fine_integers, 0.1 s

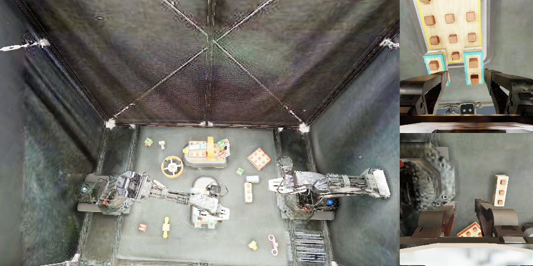R 1 -333 201, -1 0 -100, 0 100 0, 27. L -111 -19 120, -9 3 -100, -11 -99 -2, 52. Camera -219 19 1228, 44 2 -90, 3 -100 0
94,-33316,20080,52,-31318,-19,2680,-11126,-1896,12030,-31058,1637,1427,5227

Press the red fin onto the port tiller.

98,-33315,20081,56,-31317,-25,2724,-13644,701,12827,-30750,3571,1532,5300
